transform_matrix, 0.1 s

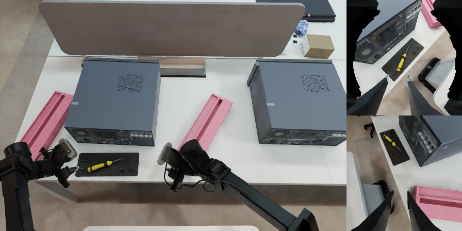R 270 5 154, 27 61 -74, 91 -41 0, 28. L 272 353 175, 41 -46 -79, -75 -66 -1, 41. Camera -4 -2 999, 50 -1 -86, 0 -100 1
right matrix: 0.310 0.911 0.272 0.270 0.677 -0.413 0.610 0.005 0.668 -0.005 -0.744 0.154; gripper: 0.028
left matrix: 0.518 -0.751 0.410 0.272 -0.597 -0.661 -0.455 0.353 0.612 -0.009 -0.791 0.175; gripper: 0.041

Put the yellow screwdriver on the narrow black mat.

right matrix: 0.310 0.911 0.272 0.270 0.678 -0.412 0.609 0.005 0.667 -0.004 -0.745 0.154
left matrix: 0.538 -0.741 0.402 0.271 -0.594 -0.672 -0.442 0.356 0.598 -0.001 -0.802 0.171; gripper: 0.042
